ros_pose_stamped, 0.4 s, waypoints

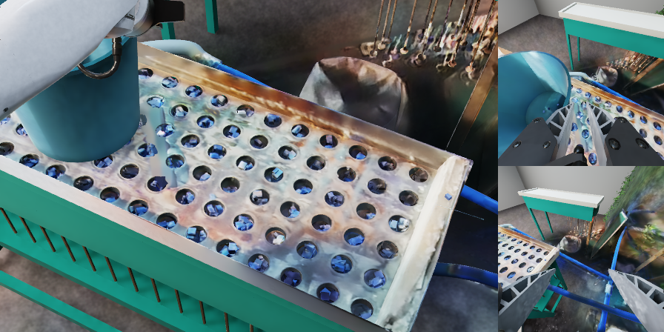R 554 -292 240, 78 22 -59, 29 -96 2, 82. L 627 420 267, 63 24 -74, 35 -94 -1, 19. Camera 3 2 865, 57 23 -79, 36 -93 -2
right_pose: {position: {x: 0.5541, y: -0.2917, z: 0.2396}, orientation: {x: -0.880, y: -0.134, z: -0.452, w: 0.056}}
right_gripper: {position: 0.0819}
left_pose: {position: {x: 0.6275, y: 0.4198, z: 0.2672}, orientation: {x: -0.918, y: -0.164, z: -0.354, w: 0.069}}
left_gripper: {position: 0.0193}

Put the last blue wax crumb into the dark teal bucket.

left_pose: {position: {x: 0.6306, y: 0.2652, z: 0.2142}, orientation: {x: -0.920, y: -0.066, z: -0.383, w: 0.044}}
left_gripper: {position: 0.0209}
